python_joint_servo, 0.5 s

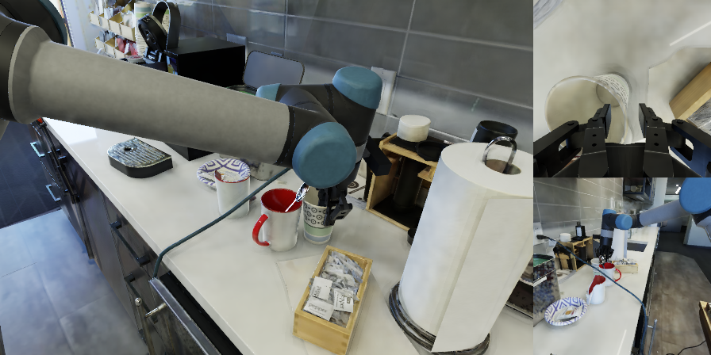R joints -212 -53 70 -106 -80 -4, 709 -234 97, 8 15 -99, -47 -87 -17, 32. Camera 227 -578 528, 57 63 -52, 75 -66 2
arm.servo_j([-3.698, -0.934, 1.226, -1.855, -1.400, -0.065])
arm.gripper.move(0.032)

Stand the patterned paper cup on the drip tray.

arm.servo_j([-3.700, -0.931, 1.219, -1.843, -1.394, -0.067])
arm.gripper.move(0.008)
